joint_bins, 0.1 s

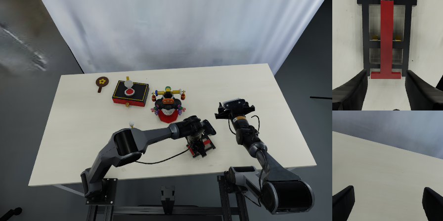R joints 0 61 -18 5 -14 -19, 308 -304 210, 92 -3 -40, 7 -97 23, 77. L joints -68 122 -98 -1 61 -3, 163 -140 90, 7 -15 -99, -92 -40 0, 41. Camera -161 4 934, 53 -2 -85, -5 -100 -1

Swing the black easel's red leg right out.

128 128 128 128 128 128 197 128 132 129 128 124 128 92
